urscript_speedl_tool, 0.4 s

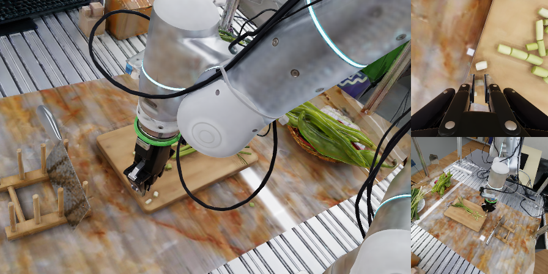R 49 755 558, 0 100 1, 56 0 83, 12. Camera 793, 17 70 69, 97 -24 0

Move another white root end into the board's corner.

speedl(in_tool([0.002, 0.000, 0.007, 0.00, -0.01, 0.00]), a=5)
rq_move(184)
